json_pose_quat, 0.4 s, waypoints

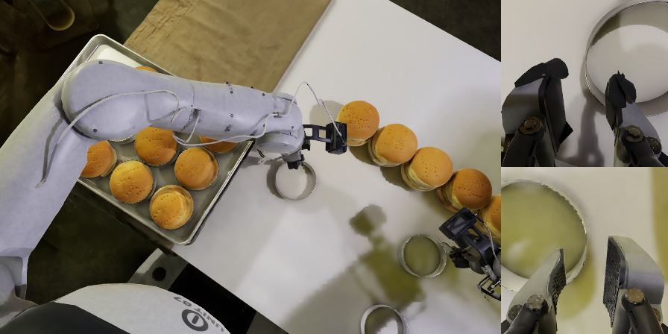R 498 -408 36, 14 36 -92, 94 -34 0, 26. L 487 7 36, 15 -26 -95, -87 -50 0, 25. Camera 238 -7 904, 18 11 -98, 54 -84 0
{"right": {"position": [0.498, -0.408, 0.036], "rotation": [0.111, -0.803, -0.563, -0.163], "gripper": 0.026}, "left": {"position": [0.487, 0.007, 0.036], "rotation": [0.076, 0.856, -0.494, 0.132], "gripper": 0.025}}

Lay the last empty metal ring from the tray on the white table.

{"right": {"position": [0.499, -0.407, 0.036], "rotation": [0.111, -0.803, -0.562, -0.163]}, "left": {"position": [0.448, 0.123, 0.124], "rotation": [0.062, 0.902, -0.405, 0.137], "gripper": 0.026}}
